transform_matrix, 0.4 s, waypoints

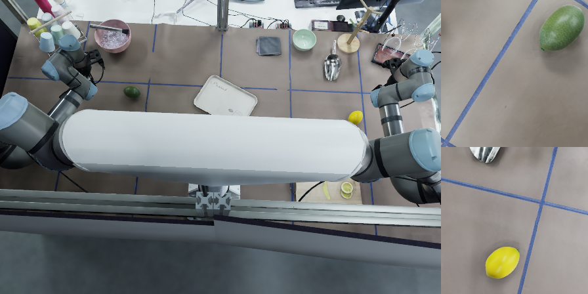R 460 -785 235, -4 4 -100, 24 -97 -5, 88. L 520 641 165, -3 7 -100, -85 -52 -1, 88. Camera -267 -22 1628, 30 0 -95, 3 -100 1
right matrix: 0.970 0.240 -0.038 0.460 0.241 -0.970 0.039 -0.785 -0.028 -0.047 -0.998 0.235; gripper: 0.088
left matrix: 0.518 -0.855 -0.033 0.520 -0.852 -0.519 0.069 0.641 -0.076 -0.007 -0.997 0.165; gripper: 0.088

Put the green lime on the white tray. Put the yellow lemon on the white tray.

left matrix: -0.091 -0.996 -0.003 0.527 -0.996 0.091 0.009 0.505 -0.009 0.004 -1.000 0.112
